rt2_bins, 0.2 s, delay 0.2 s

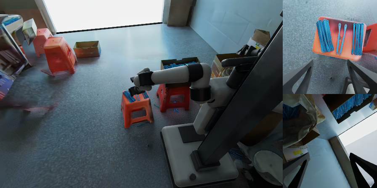R 283 -261 803, 77 3 -64, 33 84 43, 90. L 373 446 441, 43 18 -88, 32 -95 -3, 75. Camera -487 498 1375, 67 -8 -74, -12 -99 0

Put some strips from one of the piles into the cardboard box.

0 128 128 128 128 128 128 2 131 133 122 125 127 135 42
